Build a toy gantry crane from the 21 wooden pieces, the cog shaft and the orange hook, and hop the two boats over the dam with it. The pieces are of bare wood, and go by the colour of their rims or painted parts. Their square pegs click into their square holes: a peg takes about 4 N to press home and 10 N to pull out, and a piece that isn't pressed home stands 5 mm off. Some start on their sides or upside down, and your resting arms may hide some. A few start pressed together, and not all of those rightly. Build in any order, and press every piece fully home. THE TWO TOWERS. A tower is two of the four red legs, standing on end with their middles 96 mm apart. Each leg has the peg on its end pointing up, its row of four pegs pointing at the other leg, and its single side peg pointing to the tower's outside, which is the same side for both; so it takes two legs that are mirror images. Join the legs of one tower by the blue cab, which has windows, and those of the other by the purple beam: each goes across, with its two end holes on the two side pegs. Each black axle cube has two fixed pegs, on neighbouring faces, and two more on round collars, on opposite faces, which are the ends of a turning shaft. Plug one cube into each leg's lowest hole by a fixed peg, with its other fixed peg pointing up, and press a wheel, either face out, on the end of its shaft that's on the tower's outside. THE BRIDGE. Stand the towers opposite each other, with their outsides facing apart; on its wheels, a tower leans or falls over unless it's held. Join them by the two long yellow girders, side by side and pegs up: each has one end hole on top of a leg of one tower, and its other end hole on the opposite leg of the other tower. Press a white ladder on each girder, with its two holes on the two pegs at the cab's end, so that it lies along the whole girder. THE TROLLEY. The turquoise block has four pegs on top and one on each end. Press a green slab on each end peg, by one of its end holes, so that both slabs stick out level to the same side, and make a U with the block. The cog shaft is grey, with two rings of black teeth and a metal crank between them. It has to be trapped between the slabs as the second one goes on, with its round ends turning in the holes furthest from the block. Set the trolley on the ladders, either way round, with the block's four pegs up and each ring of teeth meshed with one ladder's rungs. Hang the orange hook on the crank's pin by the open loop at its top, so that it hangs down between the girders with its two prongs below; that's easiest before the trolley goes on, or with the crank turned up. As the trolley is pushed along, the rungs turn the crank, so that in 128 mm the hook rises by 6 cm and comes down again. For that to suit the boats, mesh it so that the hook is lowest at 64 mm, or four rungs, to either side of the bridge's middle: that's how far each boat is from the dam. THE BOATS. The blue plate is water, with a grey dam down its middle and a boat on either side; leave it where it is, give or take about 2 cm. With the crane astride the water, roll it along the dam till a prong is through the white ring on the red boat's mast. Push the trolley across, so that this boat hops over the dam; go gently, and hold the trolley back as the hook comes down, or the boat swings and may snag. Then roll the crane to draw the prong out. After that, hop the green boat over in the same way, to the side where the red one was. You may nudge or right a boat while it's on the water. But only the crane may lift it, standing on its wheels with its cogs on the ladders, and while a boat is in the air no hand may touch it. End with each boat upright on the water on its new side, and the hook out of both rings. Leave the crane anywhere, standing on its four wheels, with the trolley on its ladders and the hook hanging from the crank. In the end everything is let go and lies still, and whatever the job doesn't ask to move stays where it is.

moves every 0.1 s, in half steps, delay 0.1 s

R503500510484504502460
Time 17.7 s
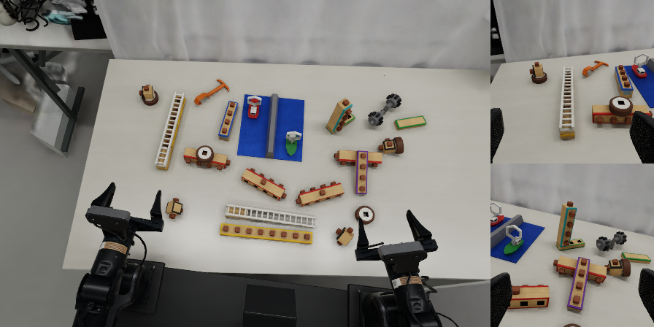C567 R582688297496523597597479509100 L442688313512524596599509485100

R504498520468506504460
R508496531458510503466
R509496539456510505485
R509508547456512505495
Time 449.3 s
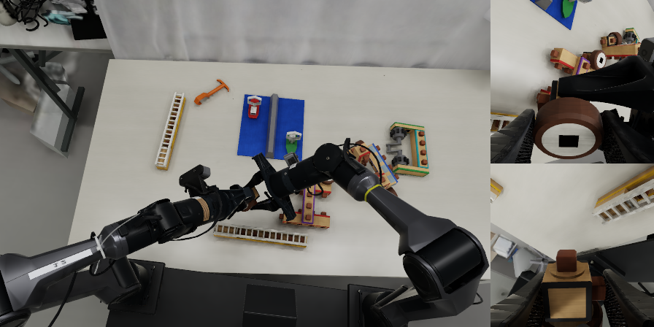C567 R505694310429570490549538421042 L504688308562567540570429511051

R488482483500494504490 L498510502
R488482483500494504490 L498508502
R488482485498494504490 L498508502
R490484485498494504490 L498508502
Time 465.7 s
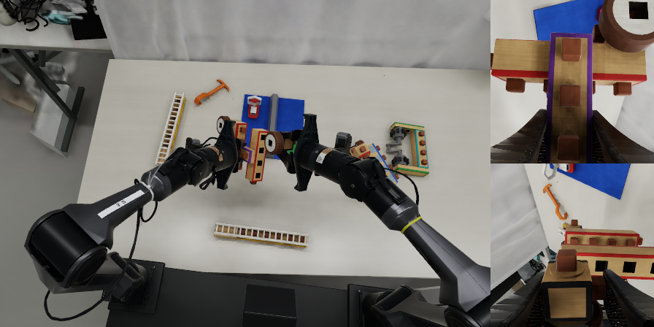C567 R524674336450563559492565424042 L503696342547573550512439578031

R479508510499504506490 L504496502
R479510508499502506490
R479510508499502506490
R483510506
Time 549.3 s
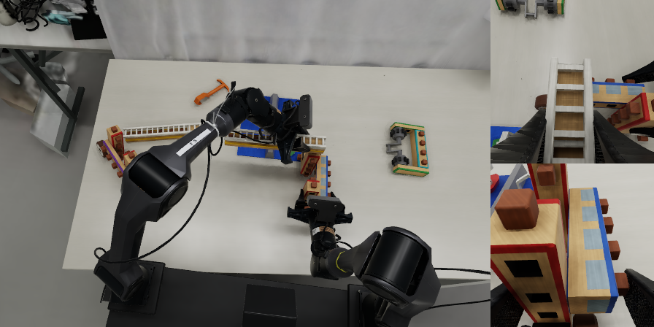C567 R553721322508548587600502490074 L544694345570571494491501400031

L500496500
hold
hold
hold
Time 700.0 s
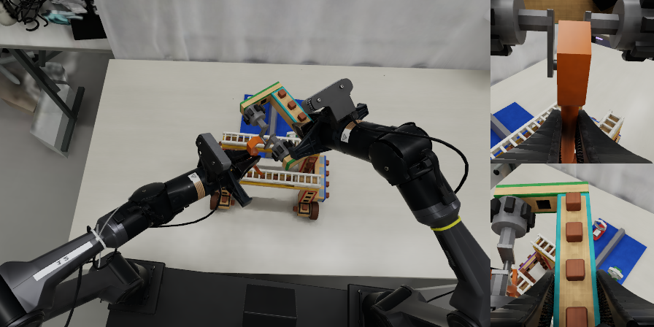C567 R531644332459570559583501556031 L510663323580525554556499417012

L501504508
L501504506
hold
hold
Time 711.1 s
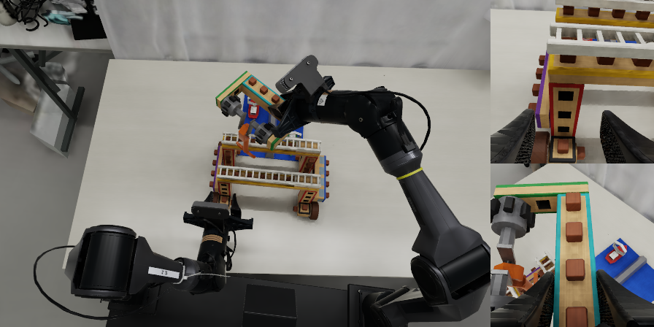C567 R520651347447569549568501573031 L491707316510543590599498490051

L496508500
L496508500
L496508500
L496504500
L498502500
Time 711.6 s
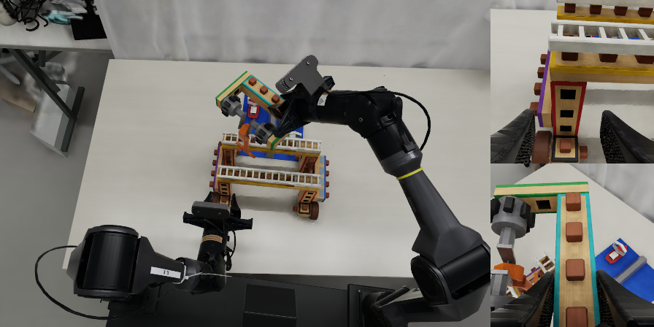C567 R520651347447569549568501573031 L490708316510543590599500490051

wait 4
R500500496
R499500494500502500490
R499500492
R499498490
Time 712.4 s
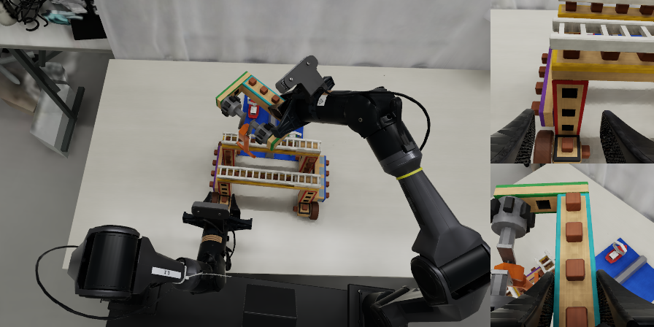C567 R520652347447570549569501572031 L490708316509543590599500490051

R499502492
R501506492
R501524494
R502540496
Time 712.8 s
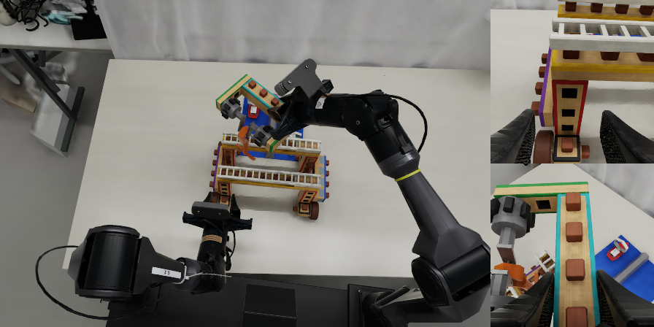C567 R520655347448570549570502572031 L490708316509543590599500490051

R500558496
R497570494
R497544494
R498536496
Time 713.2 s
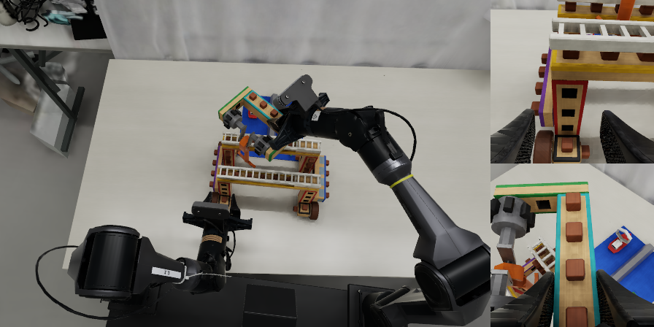C567 R520667346449571548570501572031 L490708316509543590599500490051

R498534496
R498528496
R497520494
R497506494502502502490
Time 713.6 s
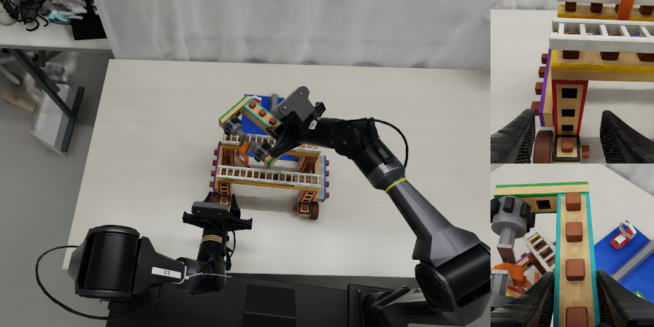C567 R520673346448570549570501572031 L490708316509543590599500490051

R499500492502506502490
R501498490502510502490
R505498487502514502490
R506500485502522502490
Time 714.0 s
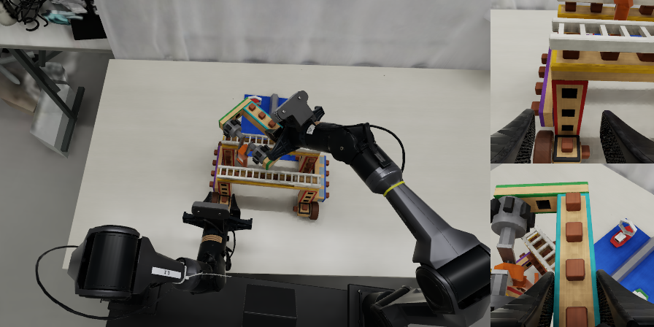C567 R520675345450570551573501569031 L490708316509543590599500490051

R508502483502528500490
R510506479502536500490
R511508477502542500490
R512506479504540502490
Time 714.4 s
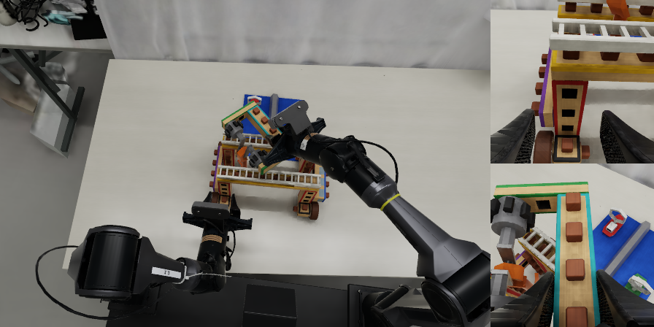C567 R521677342459571558582501557031 L490708316509543590599500490051

R508502483504534502490
R506500485506530501490
R506500485504528502490
R510502485504530500490
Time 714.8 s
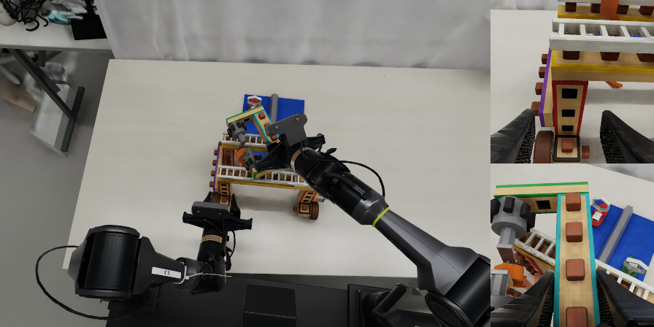C567 R521679339472570566593501538031 L490708316509543590599500490051

R510504485504530498490
R512504484504530498490
R513508486504530496490
R512514484502534496490
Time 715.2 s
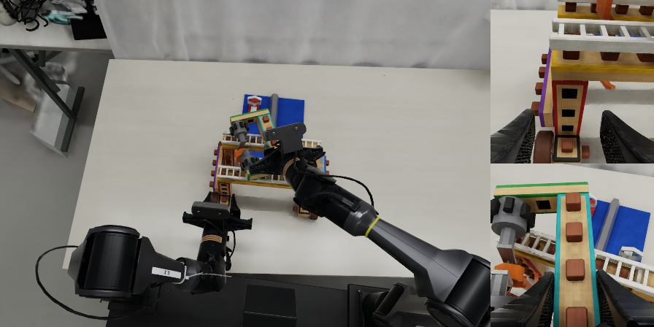C567 R521680336481569570597503523031 L490708316509543590599500490051

R510518483501536494490
R511512487503532494490
R509504493503530494490
R509498495506528495490
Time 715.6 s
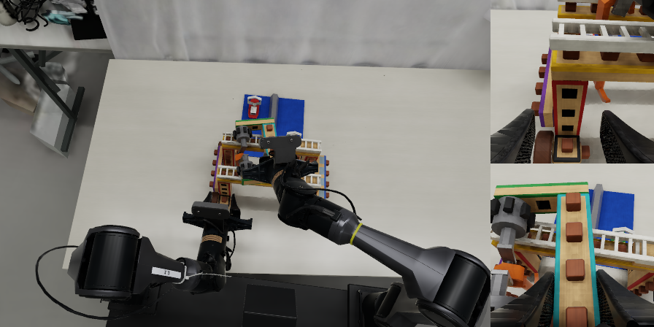C567 R520684332494570571600502507031 L490708316509543590599500490051

R510496497506526495490
R512496497505524493490
R512496499505522493490
R512494501507518493490
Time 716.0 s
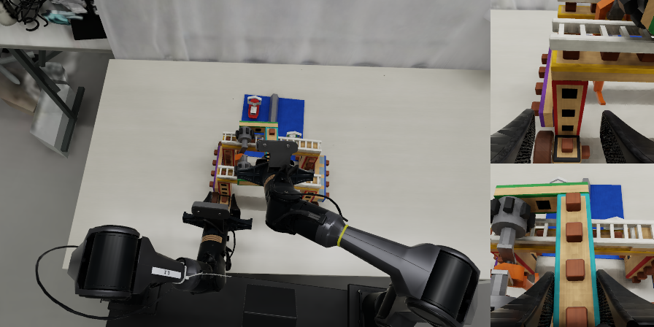C567 R519685330501571571600503496031 L490708316509543590599500490051

R512492503507514493490
R513490505507510491490
R513488507507506491490
R515486506507506493490
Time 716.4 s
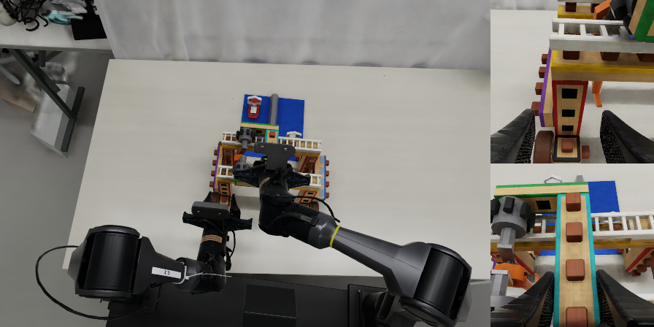C567 R519686329505571571600503491031 L490708316509543590599500490051

R515486508507504493490
R515486508507504493490
R515486508507504491490
R513488507505504493490
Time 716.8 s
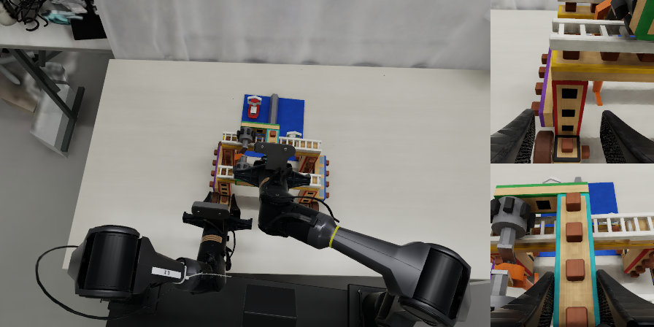C567 R520685330506569572599501490031 L490708316509543590599500490051

R508492503
R502498502
hold
hold
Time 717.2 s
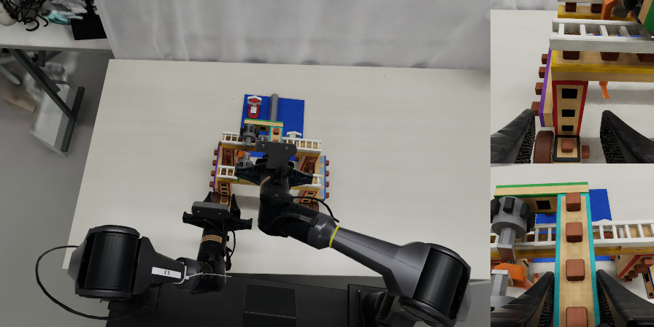C567 R521684330508568573599500489031 L490708316509543590599500490051

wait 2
R502506502498498502490
R502510504496498504490
R500514502
R502516500
R504516500
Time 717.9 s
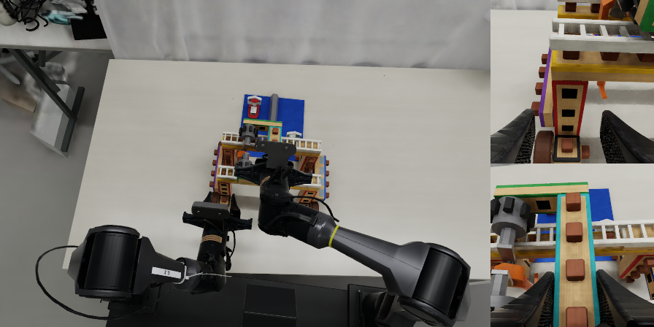C567 R520685331507569572599500490031 L490708316509543590599500490051

R504516500
R504516500
R504516500
R504516502
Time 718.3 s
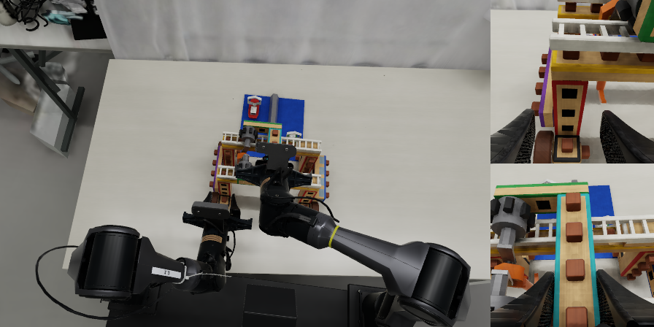C567 R520686330507569572599501489031 L490708316509543590599500490051

R502516502
R502514502
R504512502
R504510502500498498517
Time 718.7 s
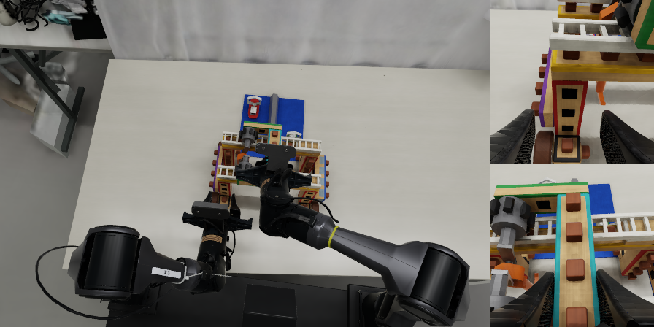C567 R520688330507569572599501489031 L490708316509543590599500490051

R504508502500498498517
R504508502500498500513
R504512498
R506512497
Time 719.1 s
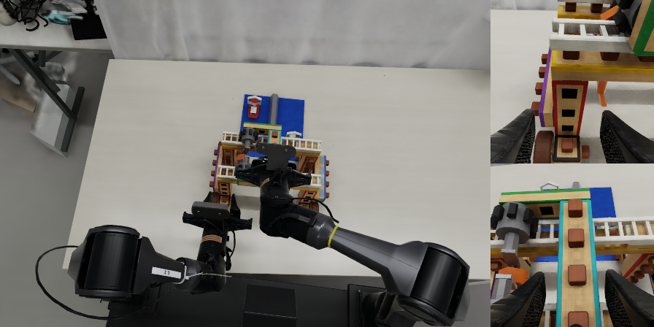C567 R520687331506568573600502490046 L490708316509543590599500490051

R506510497
R504506498
R502504498
hold
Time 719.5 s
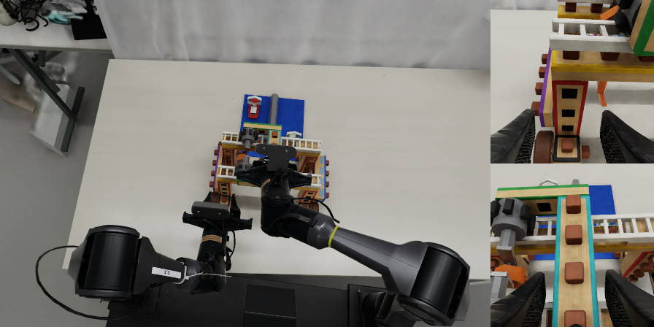C567 R521688331506568573600501490046 L490708316509543590599500490051

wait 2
R499488492 L502510522
R500476486 L505518544
R498478486 L506518538
R498478496498500498500 L508520533
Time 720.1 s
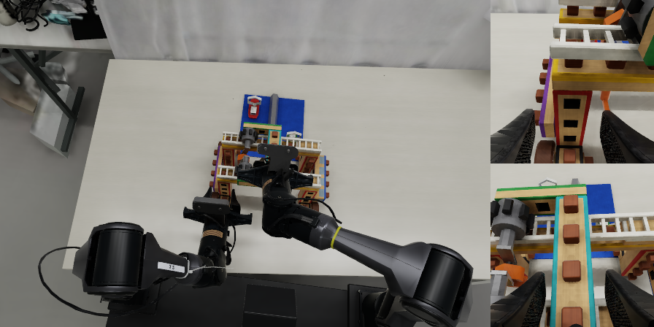C567 R521687330506569572599502490046 L490709320508541591600501490051

R497480506 L510520531498500498500
R497484506 L507518523
R500490514498502496500 L510512515
R501494522497502494500 L509508511
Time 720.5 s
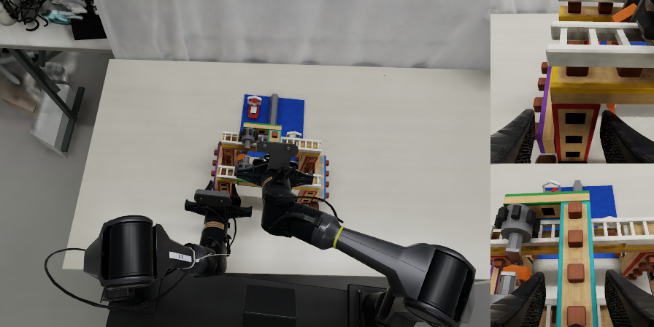C567 R520684330505570572600503491046 L490711325508541591599502490051

R501496524497502494500 L509508511
R502502520497502494500 L509508509
R501504512497502494468 L509506507
R501504506498502496468 L509506505
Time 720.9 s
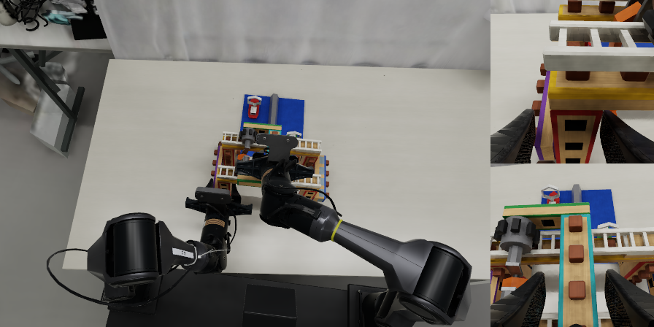C567 R520683333506570571600501490039 L490712326508541591599502490051

R500508502500500496482 L508504503
R500514502 L508504501
R500518502 L508504501498500496460
R500520502 L508504499498500496460
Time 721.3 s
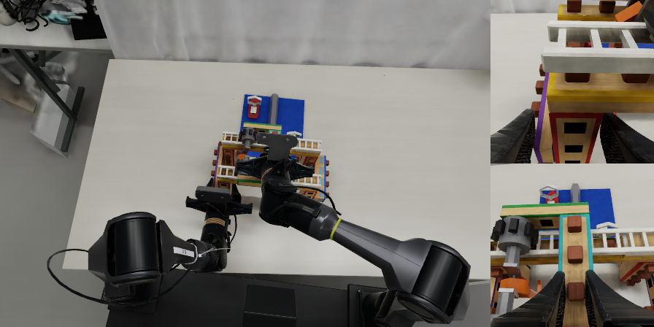C567 R521684333507570571599500490015 L491712327509541591599502490037

R498516504 L506502499498500496463
R498514504 L502502500500500498469
R498510502 L502502500500500498470
R498508502 L502502500500498498469
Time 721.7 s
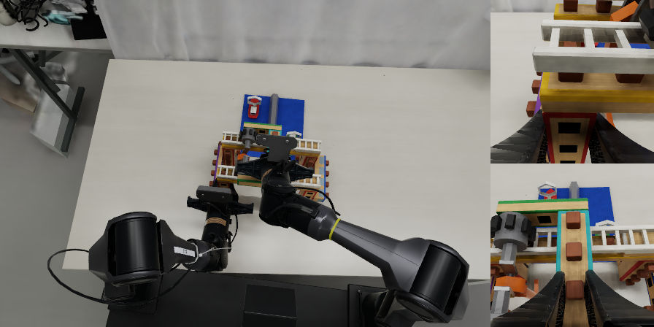C567 R521685333507570571599500490015 L491712327509541591599501489031

R498508502
R498508502
R498506502
R498504502
R498504500
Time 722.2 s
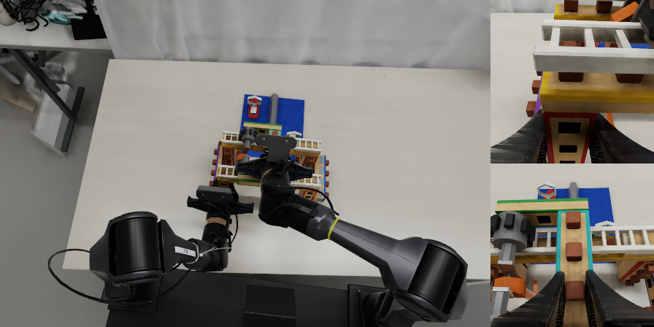C567 R521686334508570571599499490015 L491712327509541591599501490031

R498504500
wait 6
R500502502 L500500504
R501502506 L501500510500500502490
R502502514 L504500516
R502502518 L504500520
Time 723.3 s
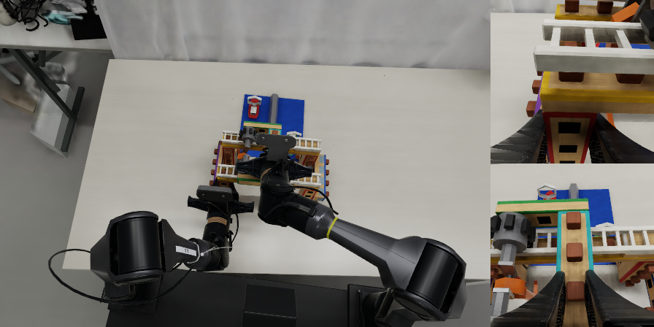C567 R521686335508570571599499489015 L491712328508541591600501491031

R503502526 L505498528
R504500532 L506498534
R505500544 L507498545
R506500550 L508498553
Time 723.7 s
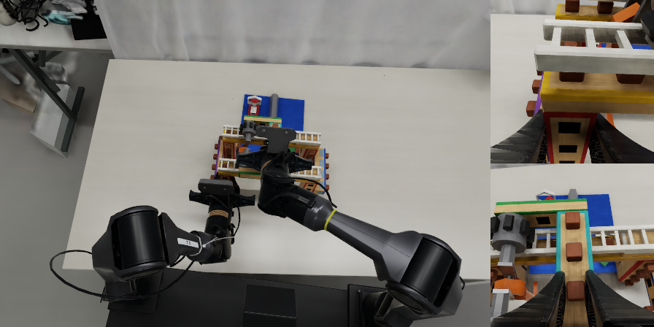C567 R521686341508569571599499489015 L492712333507541591600500492031

R507500562 L509498563502504502490
R510500567 L512498571
R511498575 L513496579
R511498579 L514496583502504504490
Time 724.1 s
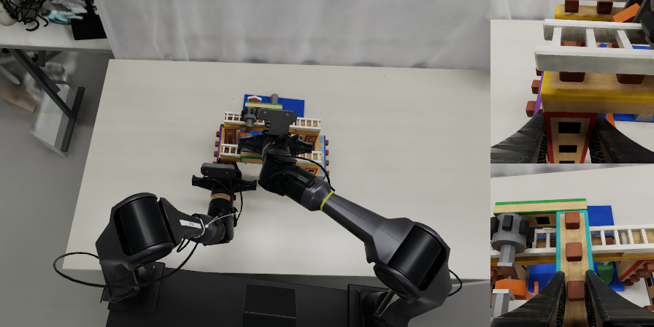C567 R523686352508570571599499489015 L493712345507541591600500492032

R511498581498500500500 L516496583502506504490
R514498583 L516496583502506504490
R513498579 L515496581500506504490
R512498573 L517496575500506504490
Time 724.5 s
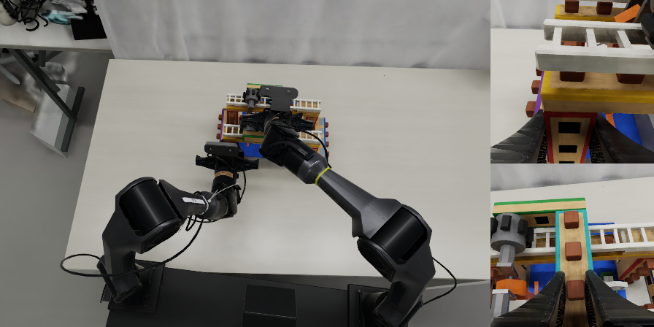C567 R524686365508570571599500489015 L495712358507540591600500493032

R509498547 L513498547500506504490
R510498537500500500500 L511498539500506504490
R510500535 L512498535500506504490
R510498533 L512498533500506504490
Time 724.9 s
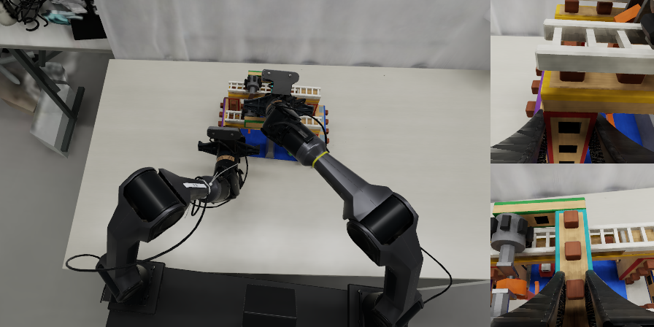C567 R525686375508569572599500489015 L496712368506540591600500493032

R509498529 L511498529500506504490
R509498523 L511498523500506504490
R508498519 L510498519500506504490
R507498511 L510498513500506504490
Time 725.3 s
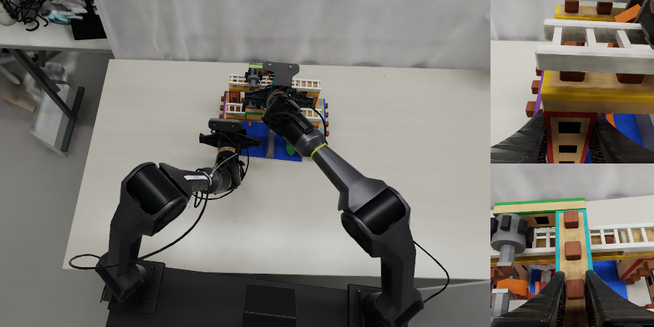C567 R525686380507569572599500489015 L496712373506540591600500493032

R507498509 L511498511500506504490
R509498511 L511498511500506504490
R509498509 L511498511500506504490
R509498507 L511498509500506504490
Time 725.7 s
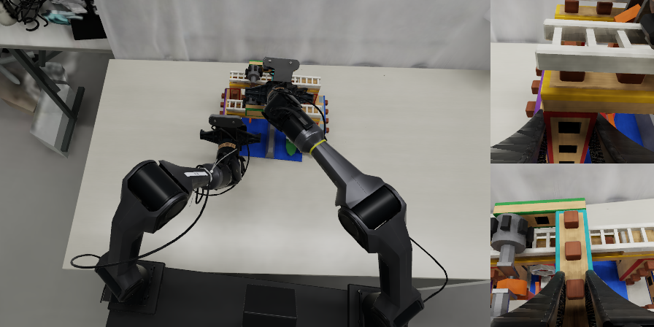C567 R525686383507569572599500490015 L496712376506540591600500493032

R509498507 L511498509500506504490
R508498503 L510498503500508504490
R508500499 L510498501500508504490
R507498495 L510498497500506504490
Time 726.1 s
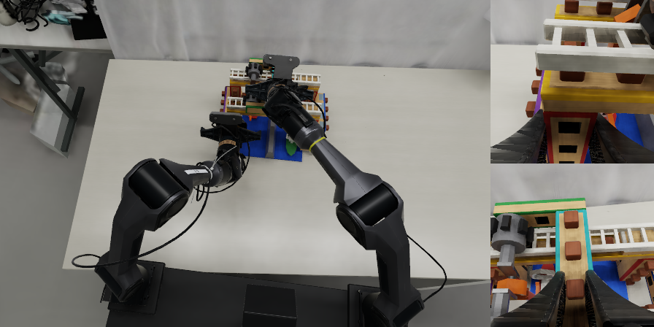C567 R526686384507569572599500490015 L497712377506540591600500493032

R507498495 L510500497500506504490
R507498495 L510498497500506504490
R507500495 L509498495500506504490
R507498495 L510498497500506504490
R506498495 L510500497500506504490
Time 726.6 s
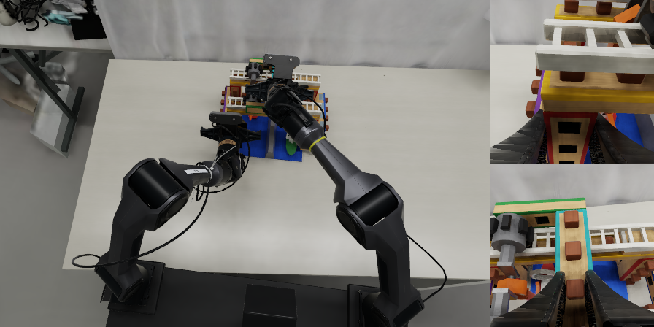C567 R526686384507569572599501490015 L497712377506540591600500493032

R506498495 L508498497500506504490
R504498498 L508500497500506504490
R504498498 L507500495
R504498498 L507500495
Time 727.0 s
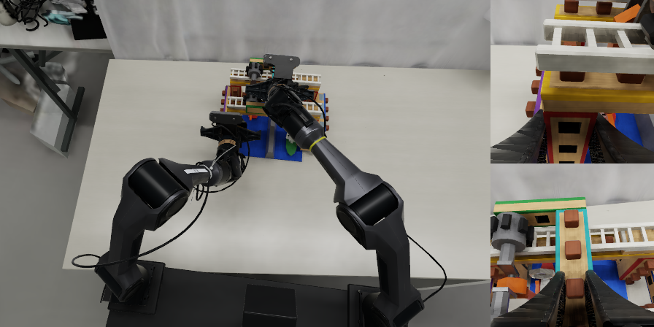C567 R526686384507570571599500490015 L497712377507540591600500492032

L506500495
L506500495
L506500495
L504500496
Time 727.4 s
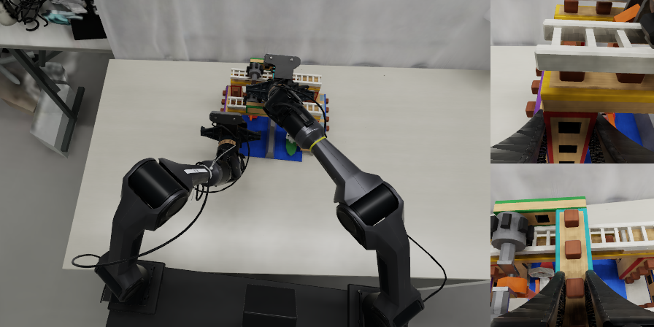C567 R526686384508570571599500489015 L497712377508540591600501491032

L504500498
L504500498
L504500498
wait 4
R499500506 L500498504
R499500510 L499498510502498500490
R499498522500498500500 L498496520
R497498530 L497496529
R497498530502496502500 L497498529
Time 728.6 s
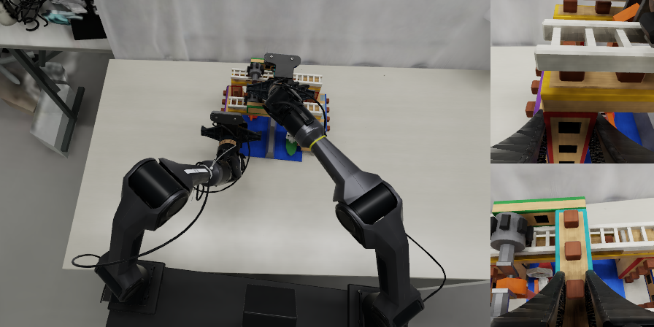C567 R527686386508571570599500489015 L498712378508540591600501491032

R493498527 L495498529
R491498525 L493498527
R491498525502494500500 L493498527
R491498525 L493498527
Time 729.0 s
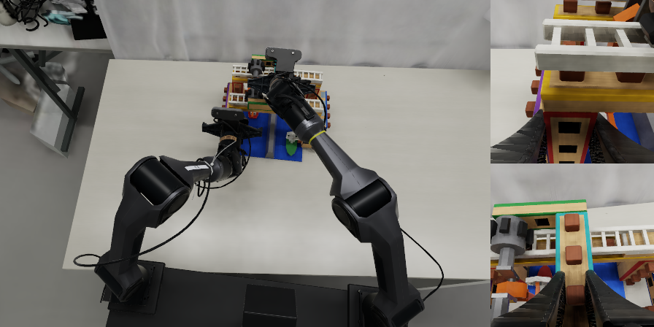C567 R527686389508571570599500489015 L498712381508540591600501491032

R490500519 L493498523
R490498517 L491498523
R488498517 L489498523502496500490
R487498514 L488498519
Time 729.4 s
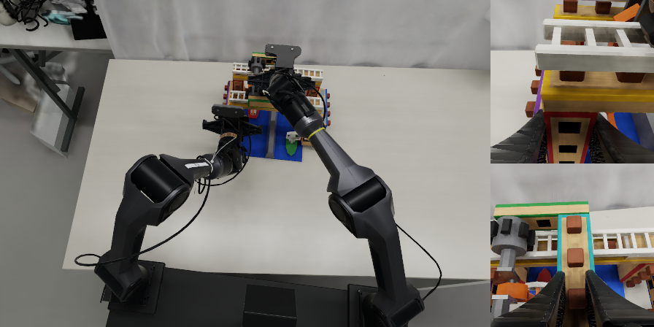C567 R527686391507571570600499490015 L498712382508540591600500491032

R489498509 L490498515
R489498507 L487498514
R489498507504496504500 L489498513
R489500507504496502500 L489498513
R489500507 L489498513
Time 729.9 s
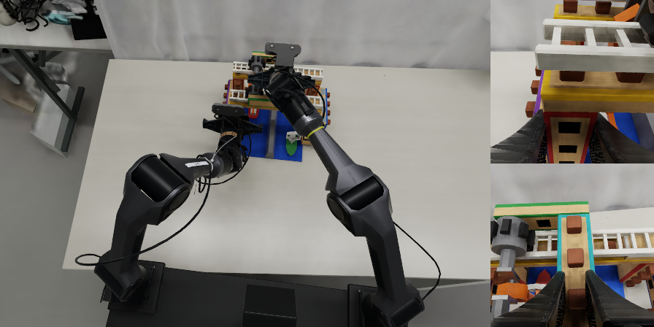C567 R527686392508571570600499490015 L498712383508540591600500491032

R489498505 L489498509
R488498503 L489498507
R490498501 L489498505
R492500501 L491498505
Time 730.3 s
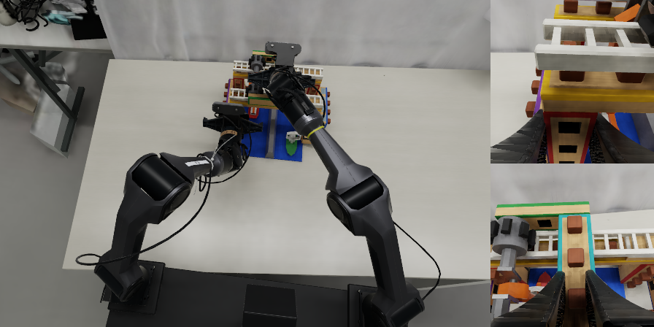C567 R527686392507571570600499490015 L498712384508540591600500491032

R494500501 L490498503
R496500500 L490498503
L490498503
L492498503
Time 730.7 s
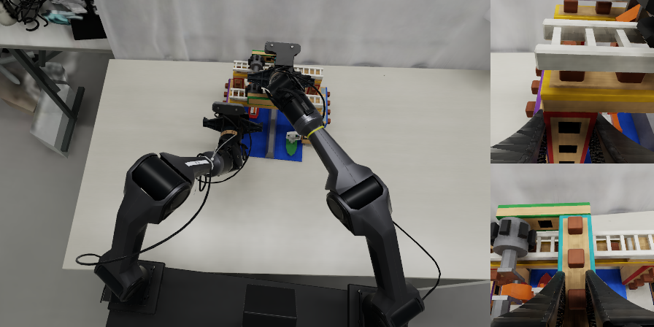C567 R527686393506570571600500491015 L498712384508540591600500491032

L494498501
L494498501
L494498501
L496498500
L496500500
L496500500
L496500500
L496498500
L496500500
hold
R504504496 L496498500
R509508491498500500500 L496498500
R513506492 L496500500
